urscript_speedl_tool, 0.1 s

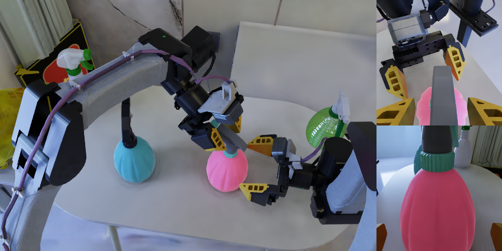R 132 740 364, -97 8 24, 24 -1 97, 92. L 80 647 381, 66 57 -48, -58 0 -81, 43. Camera 819, 0 85 53, 100 0 0

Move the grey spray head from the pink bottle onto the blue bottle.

speedl(in_tool([-0.002, -0.008, 0.051, 0.16, 0.02, -0.02]), a=5) # right
rq_move(0) # right
speedl(in_tool([-0.003, 0.003, -0.003, 0.00, 0.00, 0.00]), a=5) # left
rq_move(146) # left
